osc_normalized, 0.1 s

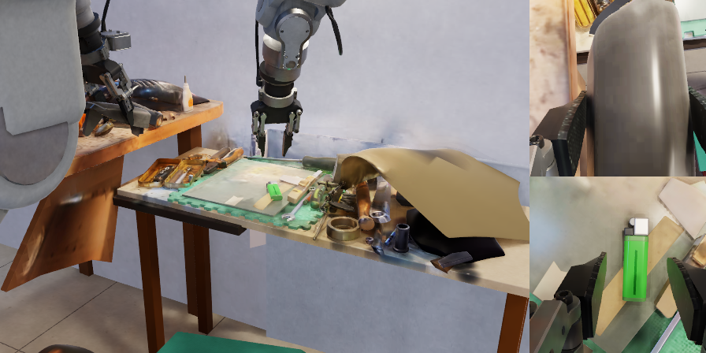R 540 -77 97, 28 21 -94, 59 -81 0, 40. L 363 146 180, 35 -2 -94, -7 -100 0, 54. Camera -412 -573 474, 82 44 -37, 48 -88 0

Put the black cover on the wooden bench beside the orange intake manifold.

[-0.001, -0.003, -0.002, 0.000, 0.000, 0.000, 0.21, -0.012, 0.010, -0.002, 0.000, 0.002, -0.022, 0.14]
